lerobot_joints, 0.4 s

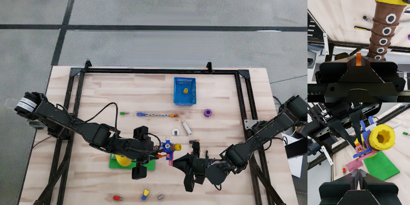R joints 36 91 52 10 40 -133, -162 -46 199, 12 93 -36, 85 -28 -44, 0. L joints -21 93 70 -18 -13 -18, -138 20 208, -7 -77 -63, 100 0 -10, 9. Camera -296 25 1045, 42 0 -91, 1 -100 0
{"right_j1.pos": 36.4, "right_j2.pos": 91.4, "right_j3.pos": 52.0, "right_j4.pos": 10.4, "right_j5.pos": 39.6, "right_j6.pos": -132.9, "right_grip.pos": 0, "left_j1.pos": -21.5, "left_j2.pos": 93.1, "left_j3.pos": 70.0, "left_j4.pos": -17.8, "left_j5.pos": -12.7, "left_j6.pos": -18.1, "left_grip.pos": 11}

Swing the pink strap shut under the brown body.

{"right_j1.pos": 36.4, "right_j2.pos": 91.4, "right_j3.pos": 52.0, "right_j4.pos": 10.4, "right_j5.pos": 39.6, "right_j6.pos": -132.9, "right_grip.pos": 0, "left_j1.pos": -21.3, "left_j2.pos": 93.6, "left_j3.pos": 71.4, "left_j4.pos": -18.5, "left_j5.pos": -12.3, "left_j6.pos": -17.6, "left_grip.pos": 0}
